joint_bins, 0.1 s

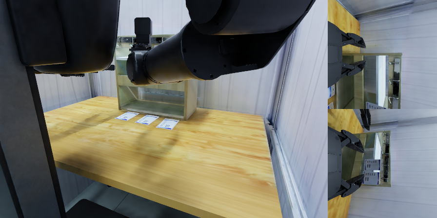R joints 45 -47 27 -142 -5 -11 -34, 305 -114 280, 96 27 -3, 27 -96 1, 83. L joints 43 25 -15 -141 8 5 29, 368 180 242, 99 -2 -12, -2 -100 -1, 49. Camera -373 -448 329, 87 39 -31, 41 -91 0

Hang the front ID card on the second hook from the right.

128 128 128 128 128 128 128 231 128 128 128 128 128 128 128 138
